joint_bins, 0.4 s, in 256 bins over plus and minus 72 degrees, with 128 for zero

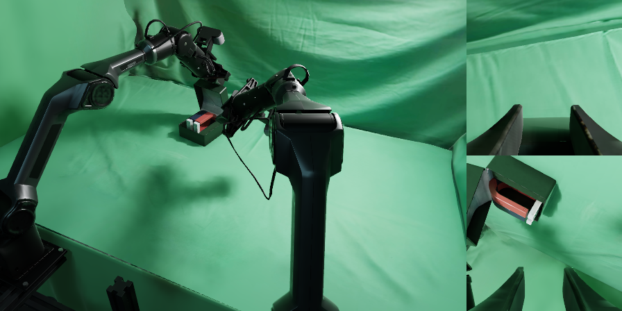R joints 25 121 -99 54 44 71, 441 52 159, 25 76 -60, -91 -3 -42, 27. L joints -13 133 -132 4 48 -3, 612 167 156, 67 -13 -73, -18 -98 1, 34. Camera -304 -330 655, 72 35 -60, 44 -90 1

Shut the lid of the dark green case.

128 128 128 128 128 128 73 128 121 138 127 146 129 87
